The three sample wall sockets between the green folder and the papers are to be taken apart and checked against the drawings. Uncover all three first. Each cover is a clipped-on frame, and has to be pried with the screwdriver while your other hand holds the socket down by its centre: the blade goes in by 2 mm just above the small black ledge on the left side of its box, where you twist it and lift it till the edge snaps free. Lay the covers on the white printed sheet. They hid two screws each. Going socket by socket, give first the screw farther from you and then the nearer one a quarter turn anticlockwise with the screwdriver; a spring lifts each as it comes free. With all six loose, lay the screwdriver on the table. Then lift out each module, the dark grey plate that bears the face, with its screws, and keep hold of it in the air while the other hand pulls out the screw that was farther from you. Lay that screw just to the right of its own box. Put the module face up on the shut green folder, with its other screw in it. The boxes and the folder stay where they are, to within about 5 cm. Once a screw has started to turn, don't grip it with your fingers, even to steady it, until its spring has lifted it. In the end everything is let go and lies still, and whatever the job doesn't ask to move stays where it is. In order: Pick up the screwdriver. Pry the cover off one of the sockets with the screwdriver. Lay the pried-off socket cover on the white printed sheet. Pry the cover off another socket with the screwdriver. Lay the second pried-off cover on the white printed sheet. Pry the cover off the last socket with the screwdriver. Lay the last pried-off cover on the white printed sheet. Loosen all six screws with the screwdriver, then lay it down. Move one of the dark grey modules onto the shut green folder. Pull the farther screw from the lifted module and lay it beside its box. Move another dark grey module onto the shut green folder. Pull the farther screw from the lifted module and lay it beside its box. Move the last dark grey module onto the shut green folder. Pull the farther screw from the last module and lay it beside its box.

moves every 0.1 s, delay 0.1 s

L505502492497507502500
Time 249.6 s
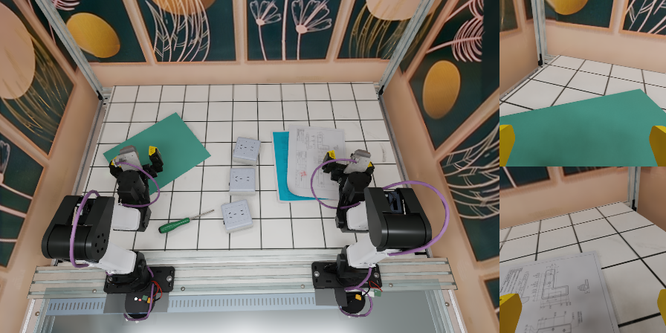C561 R582706378517517597597512481093 L411700376473511596596494528093

L511504484493514504500
L516506477490520506493
L520505476490523507493
L523512476487525508492
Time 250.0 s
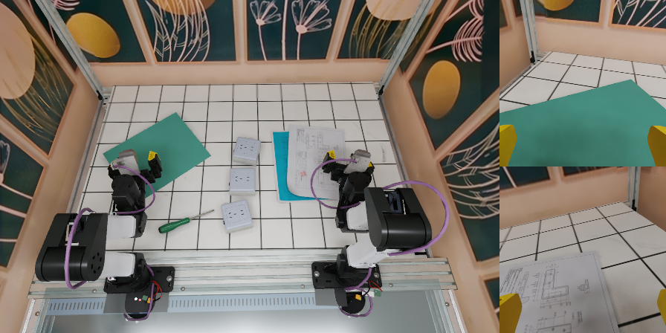C561 R582706378517517597597512481093 L412699372483513598598497518089

L525520475484527509500
L526522473483527509494
L527524472482528509500
L529526470481528508494
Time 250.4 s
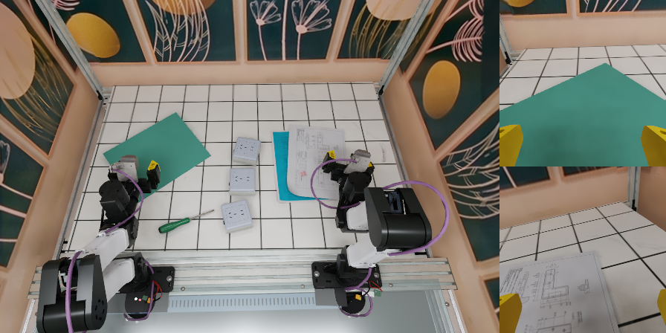C561 R582706378517517597597512481093 L417699365502521598600505497081

L528525470481528508500
L528520470483529507494
L527512471485529507500
L527507471487529507494
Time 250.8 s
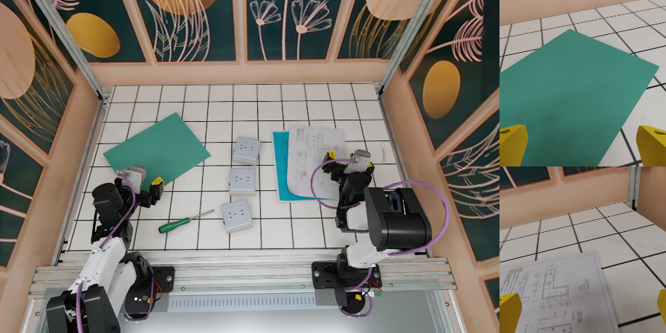C561 R582706378517517597597512481093 L422706356522538590596509473074

L528506470488530507500
L527506468488529507494
L526506467488529506500
L525505466488529506494
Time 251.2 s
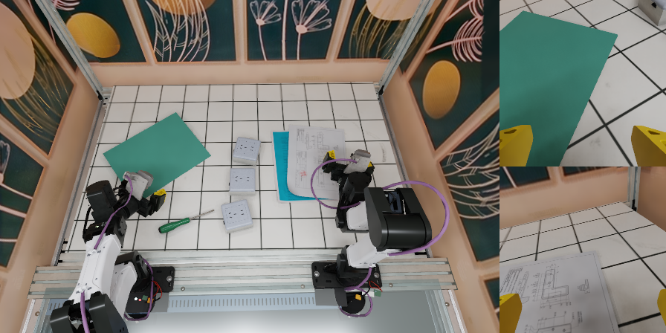C561 R582706378517517597597512481093 L428708349539551577585511449067

L525505466488528505500
L525506465488528505494
L525505464488528505500
L523503465489527504494
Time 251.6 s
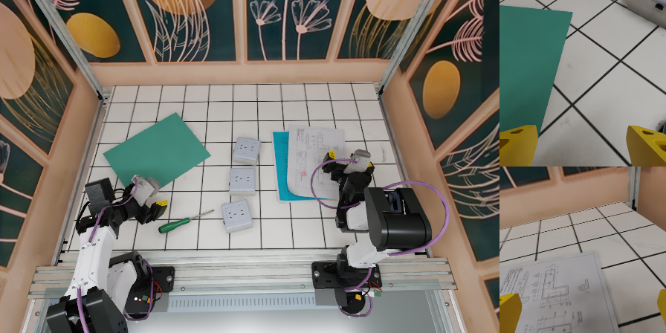C561 R582706378517517597597512481093 L432710341551563559570510430060

L522501468490525503500
L519500471491521501500
L515498478494515500500
L513497481495512500500
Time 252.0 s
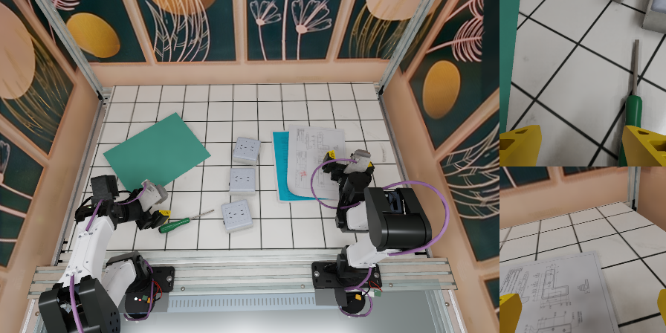C561 R582706378517517597597512481093 L437712335558571541554505416056

L511495484496511500500
L510495485495511500500
L509496486495510500500
L509497485494510501500
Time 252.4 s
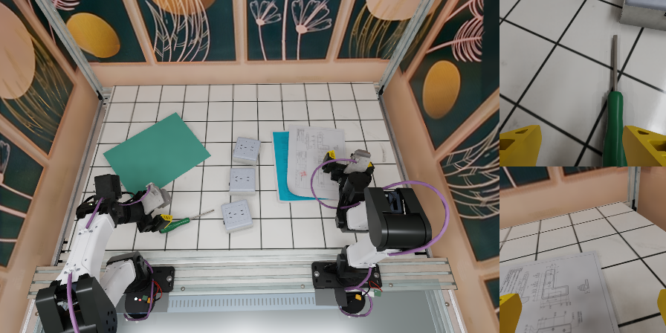C561 R582706378517517597597512481093 L439712332560572534546504411056

L509498484494509501500
L506496487495507501500
L504495490496505500500
L503495492497503499500
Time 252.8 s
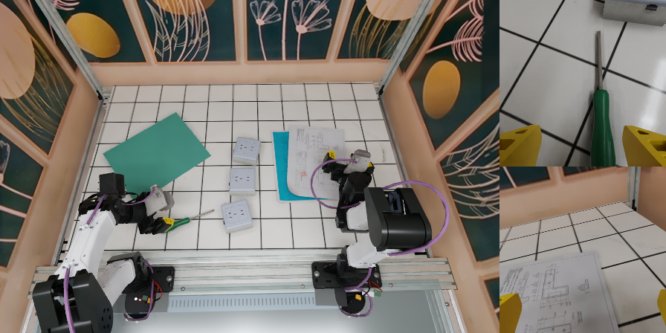C561 R582706378517517597597512481093 L441713329561574527539501408056

L503495493497503499500
L503495493497502499500
L503495493497502499500
L503496493497502499500
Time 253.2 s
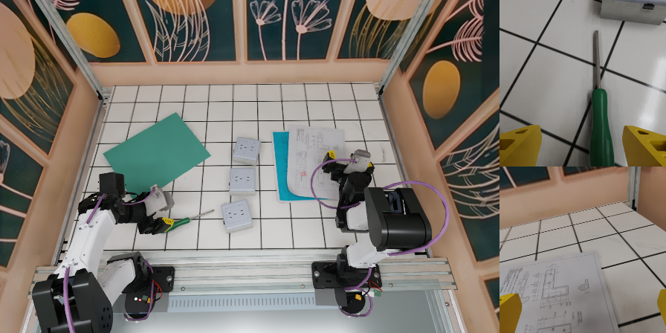C561 R582706378517517597597512481093 L441713329561575526538501408056

L502497494
L502499496
L501499498
hold
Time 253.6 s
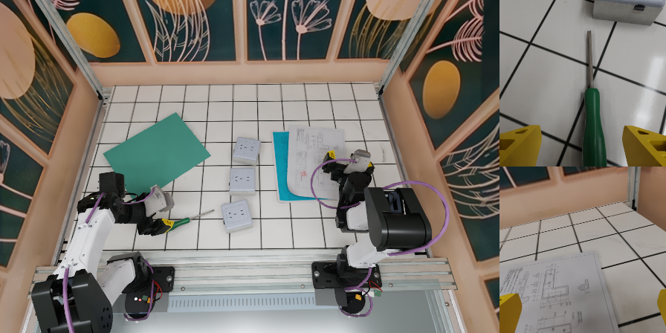C561 R582706378517517597597512481093 L441712327562575524537499407056

hold
hold
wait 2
L507509502501499499492
L514518502501498499492
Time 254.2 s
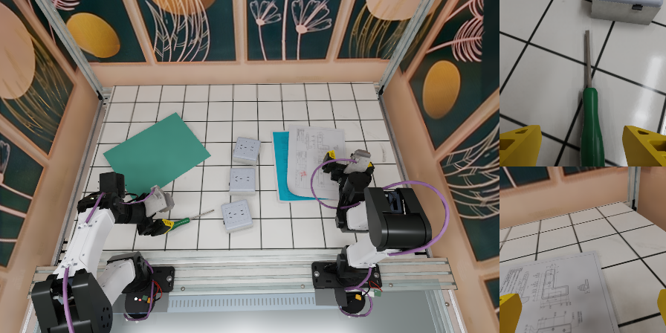C561 R582706378517517597597512481093 L441712327562575523536498407054

L519527503501497499493
L519532506501495500500
L515530512503493501495
L513529516504492501500
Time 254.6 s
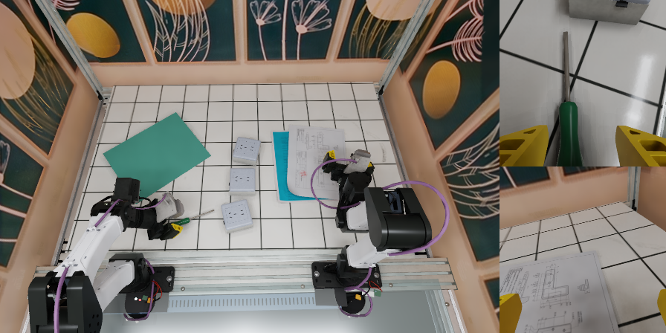C561 R582706378517517597597512481093 L448719324564575518532494406046

R486497495494498500491 L507524517504491501500
R472495490487495500491 L504519517505492501500
R470492490487495499494 L501513516506493501500
R471496489483497499490 L501511513505494501500
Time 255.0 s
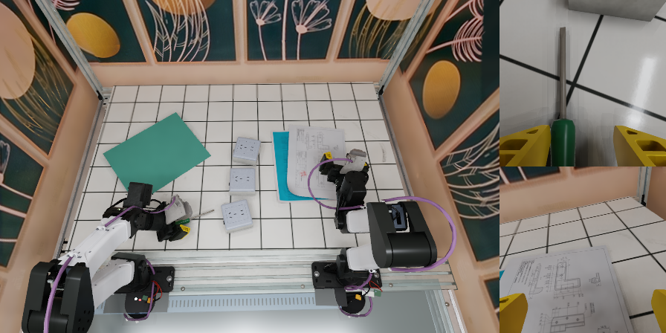C561 R575703376511520597598511487085 L452726326563575519535494407043

R472508488476498498490 L500512511504495501500
R476509487477499498495 L499512509503496502500
R476504485478499498491 L498510507503496502500
R475504483476500497491 L498507506504496501500
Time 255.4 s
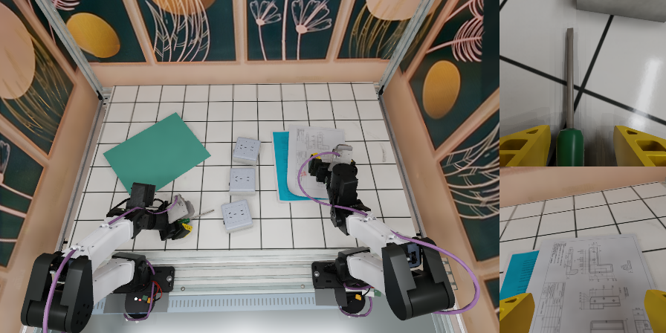C561 R563701373502537593599509494072 L453728328563575521536495407043

R478502485479500497494 L498506505503496501500
R476497484480500497490 L497506504503497501500
R476497481480500497490 L497505504503497501500
R479495483483500497495 L498504504503497501500
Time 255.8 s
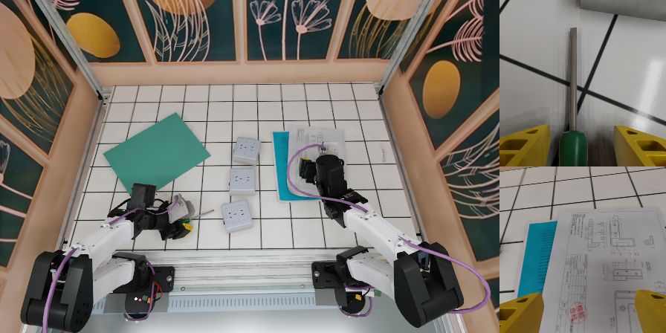C561 R553701369498553585600507499060 L453729328563575522537496407043

R478496482482500497490 L498502504502498501460
R477500480479500496490 L499500503502499501460
R478499482481500496494 L499500501501500501479
R476497480482499496491 L500500500500500500483
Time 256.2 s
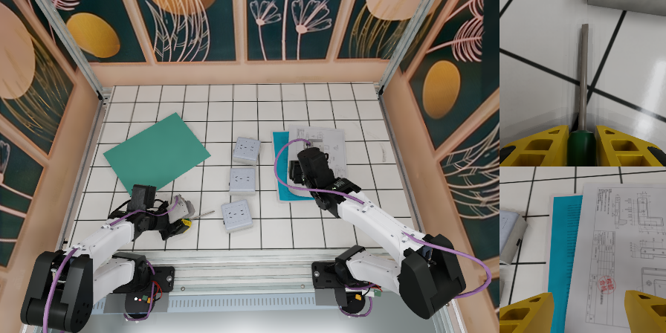C561 R540699364492568573600506505048 L452730329561575525539498408018

R476499476481499496491 L500500500500500500483
R477499477482499496495 L500500499500500500483
R475499476482498497490
R474500473481498497490
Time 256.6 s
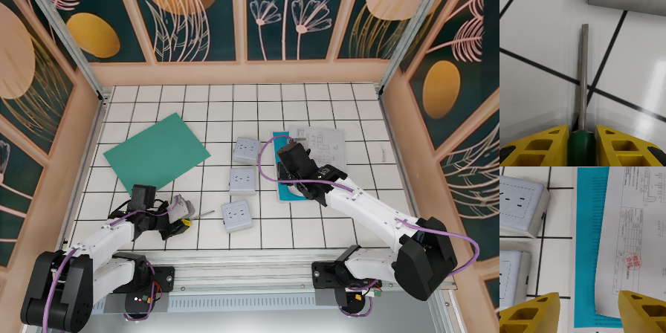C561 R532698360491578562600505508038 L452730329561575525540498408018

R474501473482497497494
R472501470481496497490 L500493498500501501490
R473502468481496497490 L499486496501502501490
R472502467481497497495 L499481495
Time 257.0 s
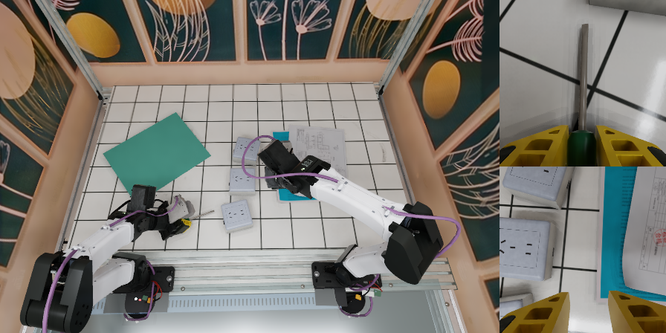C561 R521698353489587548599505513024 L452729329561575526540500408018

R472503465481497497491 L501478492500504502490
R472504464480497497491 L502476491500506503490
R473504464480496496494 L503475489500507504490
R473504464480496496494 L504477486500508505490
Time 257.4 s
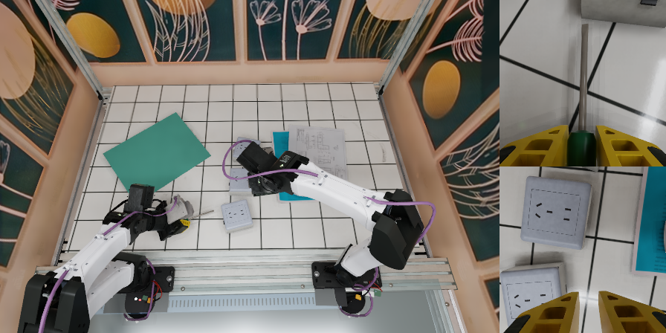C561 R509699345486593533598508518013 L452724327561575526538502407018

R476504465482496496494 L504480484500508505490
R480504467483497496500 L504482484500508505490
R485503471485498496500 L502484487500507505490
R493501479489499496500 L501487492500505504490
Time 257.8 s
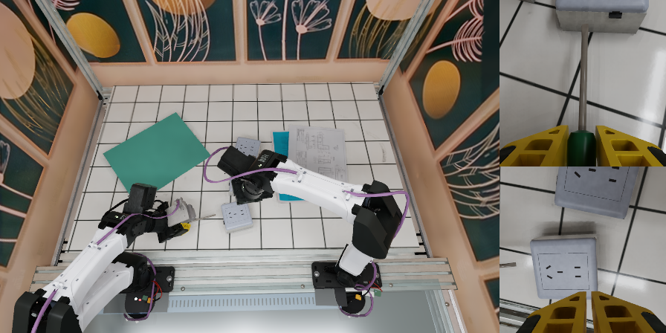C561 R498701336485598516597511522003 L454718323559577523530505405018

R497505484492500496496 L501489493500504503490
R500508487493500496500 L501490494501504503490
R499510489494500496500 L502488494501504502490
R499510490495499496500 L503487496502504502490
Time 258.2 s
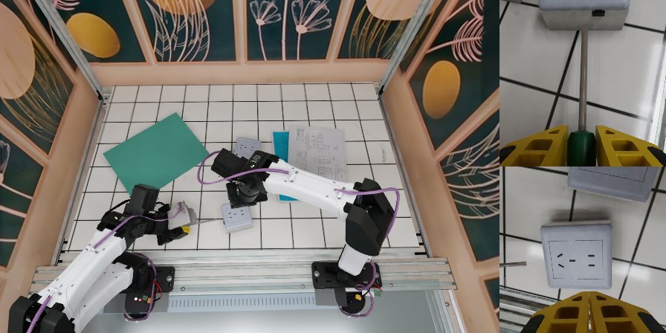C561 R496702334485598511597512522000 L455718321558579521526506404018

R499509491496499496500 L502487497501503502490
R498509492496499497500 L502488497501503502490
R498510493496500497500 L502488497501503502490
R498511493496500497500 L502488497501503501490
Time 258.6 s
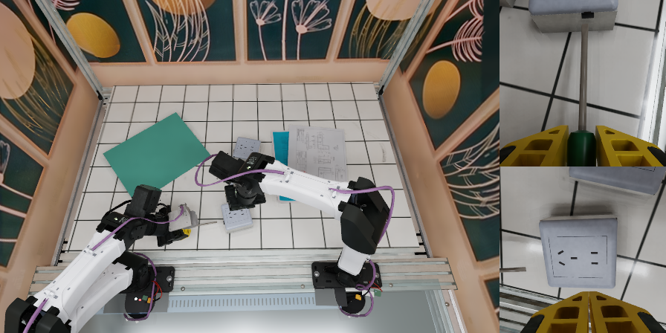C561 R496704332487599508597511523000 L455717319557580520523507403018

R499509493497500497500 L502489499
R499506494498500497500 L501489501
R500505495 L501489501
R501504495 L501489501
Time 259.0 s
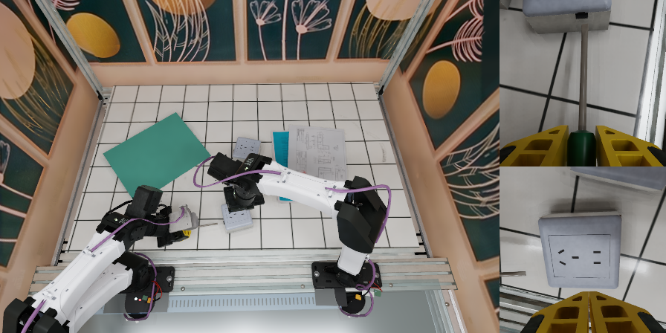C561 R495706331487599507597511523000 L456717318556580519521508403018

R501504496 L501489501
R501504496 L501492501
R502503497 L500496499
R502501498
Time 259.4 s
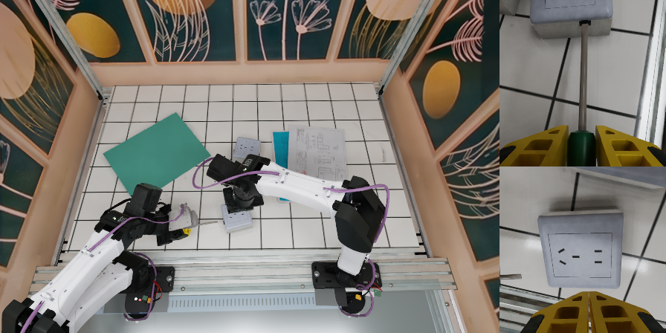C561 R495707331488599506597510523000 L456715319557580519521508403018

hold
hold
hold
hold
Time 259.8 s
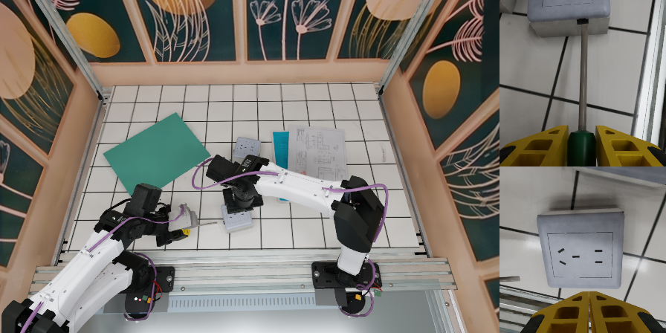C561 R495707331489599506597510522000 L456715318556580519521508403018

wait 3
R498511501
R494522504
R491532505
R490539506500499501500
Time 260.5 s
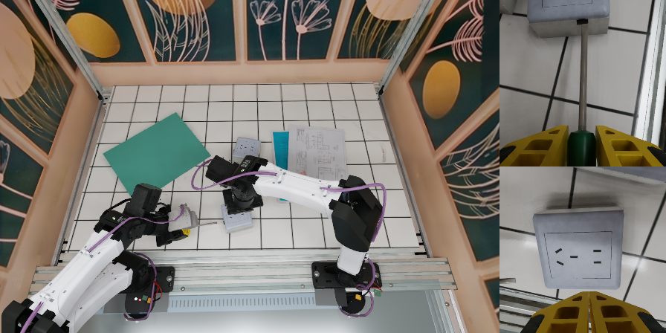C561 R495709331490599505597508522000 L456714318556580519521508403018

R491536505
R492529505501499503500
R493520504502499503500 L504501498504495501490
R495516503 L506503495507490502490
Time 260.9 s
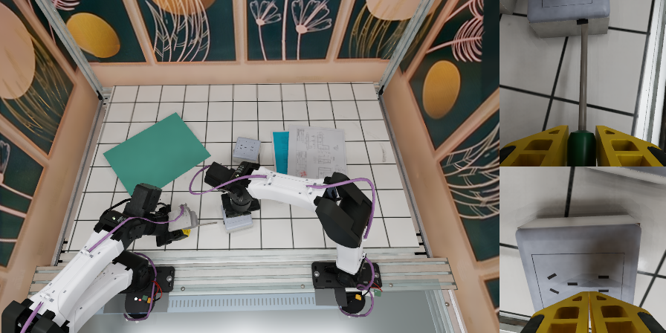C561 R493718331492600504597507522000 L456714318556580519521509403018

R497515502500499501500 L507506494509485502490
R499516501 L501514498508478503490
R500517500 L498517504508473504490
R500516500500499500500 L497515508509471504490
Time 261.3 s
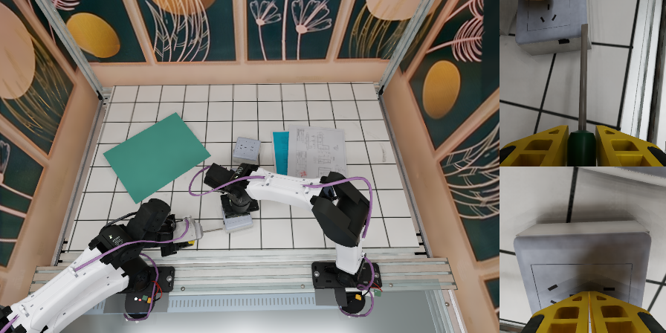C561 R493720332491600504597508522000 L460713312556578527521518404018

R501515499 L496510514508473502490
R501517499499499499500 L495506520507476500490
R502520499 L495505523506480499490
R502523498499499498500 L498507518505486499490
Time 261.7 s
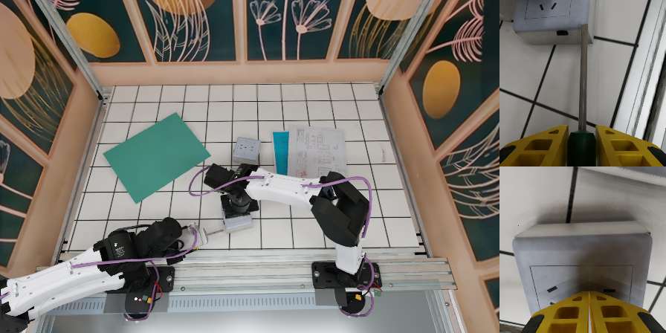C561 R493720332491600504597508522000 L461715311549578538533523408018

R503526498 L500509514504490499490
R504528498498499497500 L501509512503492500490
R503528498498499497500 L501508510503493500490
R503528498498499497500 L500507509503494500490
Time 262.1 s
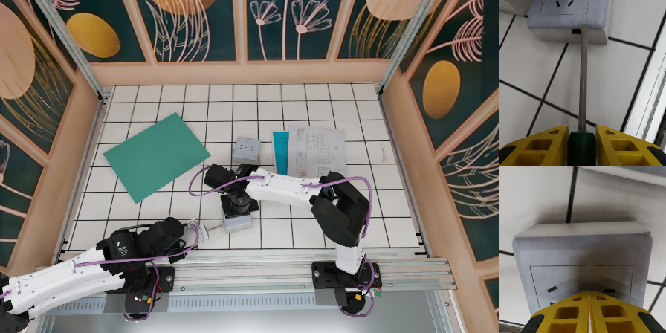C561 R493720332491600504597508522000 L461716313547578541538524411018

R503528498498499497500 L500505509504494499490
R503528498498499497500 L499505509504494499490
R503528498498499497500 L499505509503494499490
R503528498498499497500 L499504507503495499490
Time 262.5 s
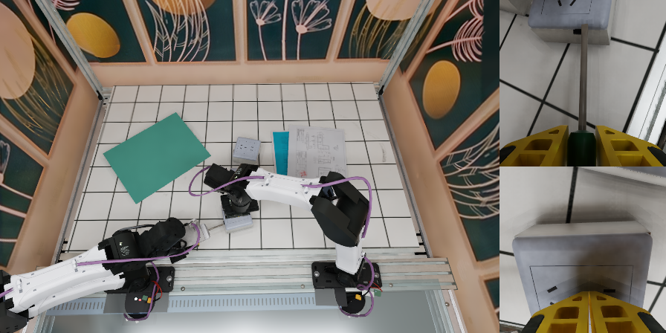C561 R493720332491600504597508522000 L461717313546578542539525411018

R503528498498499497500 L500502505502497499490
R503528498498499497500 L500501504
R503528498498499497500
R503528498498499497500
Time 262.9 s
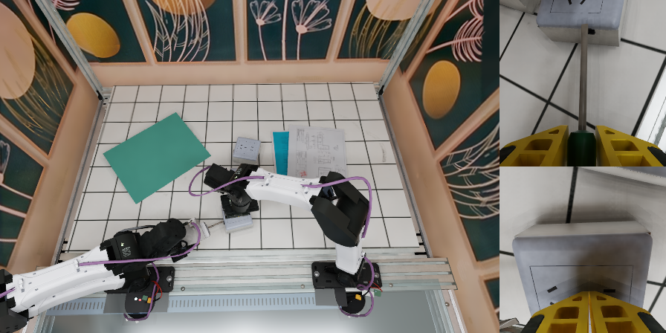C561 R493720332491600504597508522000 L461717315546576546542526413018

R503528498498499497500
R504528498498499497500
R504528498498499497500
R503528498498499497500 L497505498501500498490
R503528498498499497500 L495508497503500495490
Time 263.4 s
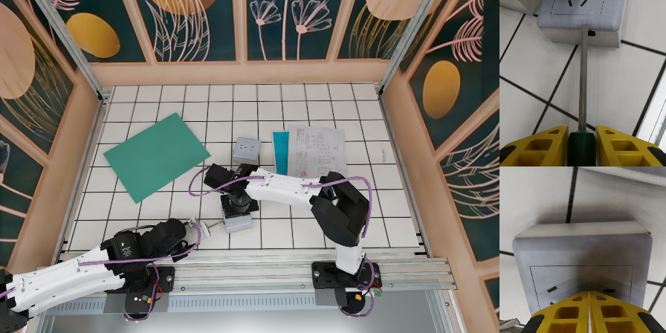C561 R493720332491600504597508522000 L461717315546576546543526413018

R504528498498499497500 L494509497504500493490
R503528498498499497500 L496503499505499491490
R503528498498499497500 L497500500503499493490
R503528498498499497500 L500498501498500503490
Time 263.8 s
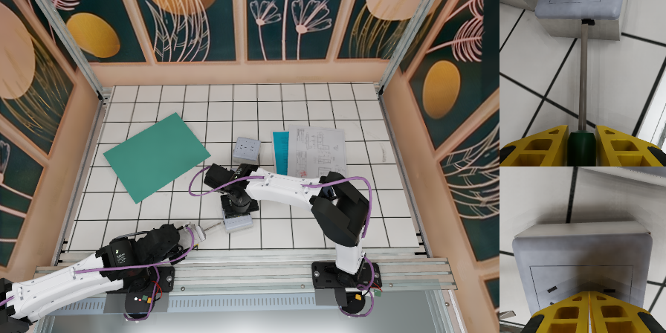C561 R493720332491600504597508522000 L460721314551571549545527415018

R503528498498499497500 L504494501494500512490
R503528498498499497500 L505493501494501512490
R503528498498499497500 L508486502498501504490
R504528498498499497500 L507485502501501497490
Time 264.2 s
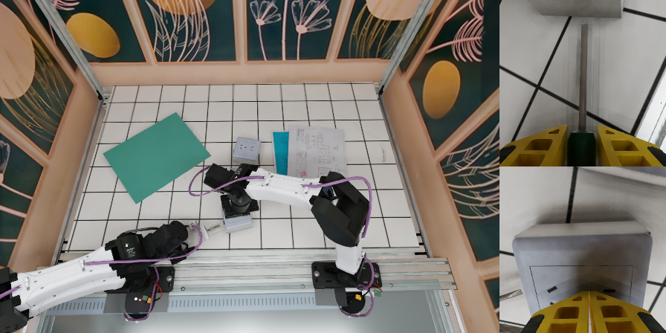C561 R493720332491600504597508522000 L458723314540581544541526413018

R503528498498499497500 L506485502502501496490
R504528498498499497500 L506486502502501496490
R503528498498499497500 L506486501502501496490
R503528498498499497500 L505488501501501497490
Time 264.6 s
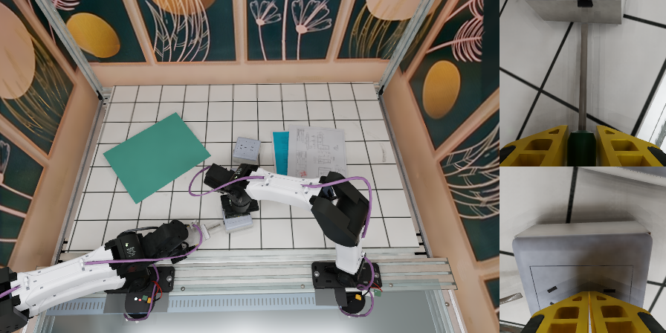C561 R493720332491600504597508522000 L459722314542579544542527413018

R503528498498499497500 L503493500
R503528498498499497500 L500498499
R503528498498499497500 L499502498
R503528498498499497500 L498502498
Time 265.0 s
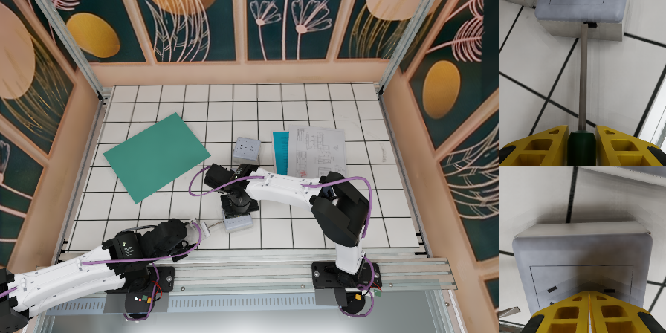C561 R493720332491600504597508522000 L461719315544577546543527414018

R503528498498499497500 L498502498
R503528498498499497500 L498502498
R503528498498499497500 L499502498
R503528498498499497500 L500501498
R504528498498499497500
R503528498498499497500
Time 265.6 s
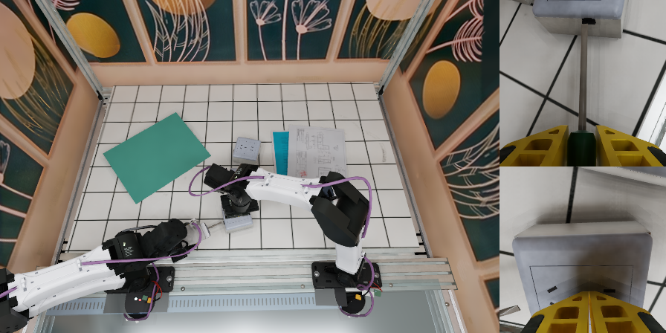C561 R493720332491600504597508522000 L460719315543578545542526413018

R503528498498499497500
R503528498498499497500 L503499500499500502490
R503528498498499497500 L505497501498501504490
R503528498498499497500 L505498501498501504490
R504528498498499497500 L504500501498500505490
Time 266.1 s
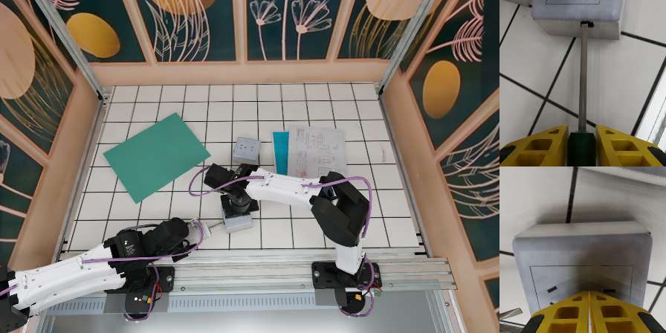C561 R493720332491600504597508522000 L461718315542579544541526413018

R503528498498499497500 L504502501498500505490
R503528498498499497500 L505501502498500505490
R503528498498499497500 L506501503498500505490
R503528498498499497500 L505500502499500503490
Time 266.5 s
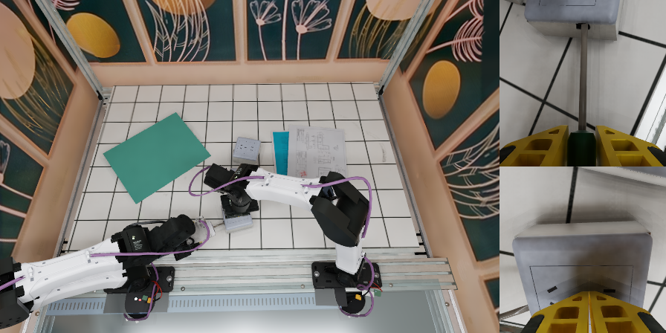C561 R493720332491600504597508522000 L462718315538583541539526412018

R503528498498499497500 L503499502
R503528498498499497500 L502500501
R503528498498499497500 L502500501
R504528498498499497500 L502500501
R503528498498499497500 L502500501
R503528498498499497500 L502500501
R504528498498499497500 L502500501
R504528498498499497500 L502500501
R503528498498499497500 L503500501505501501490
R503528498498499497500 L503500502509502503490
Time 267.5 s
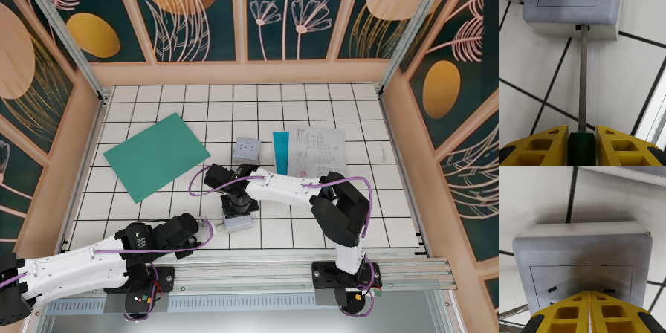C561 R493720332491600504597508522000 L463718315536584541538527411018

R503528498498499497500 L504499502512503505490
R503528498498499497500 L504498503513502504490
R503528498498499497500 L503496503514502504490
R503528498498499497500 L502493503515502503490
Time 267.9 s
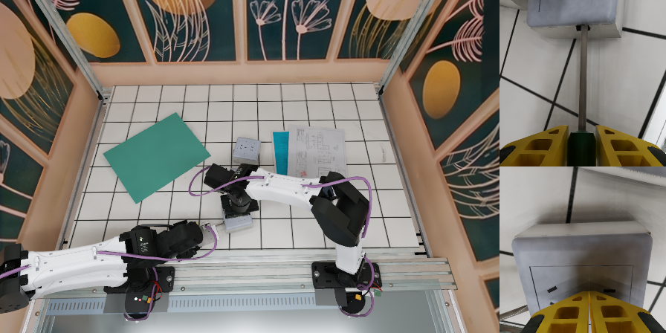C561 R493720332491600504597508522000 L463717315531581549532540414018

R503528498498499497500 L503491503512501500490
R503528498498499497500 L503490503508500497490
R504528498498499497500 L505489502504499494490
R503528498498499497500 L505486504504498493490
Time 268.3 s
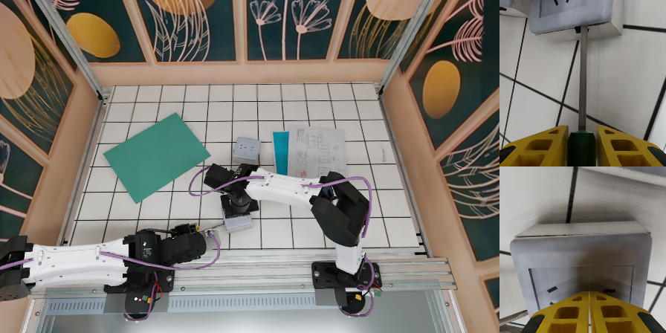C561 R493720332491600504597508522000 L463717315529578555525549417018

R503528498498499497500 L505486504504497493490
R503528498498499497500 L505487505504497493490
R503528498498499497500 L505487506504497493490
R503528498498499497500 L503489506503496494490
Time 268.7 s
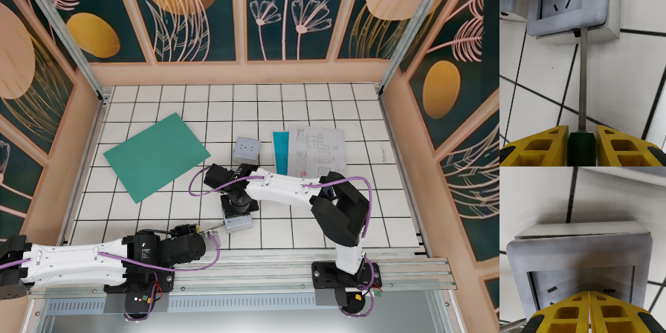C561 R493720332491600504597508522000 L464716315531577555525550417018

R504528498498499497500 L503491506503496494490
R503528498498499497500 L503491506503496495490
R503528498498499497500 L503491506503496495490
R503528498498499497500 L502493505503497496490
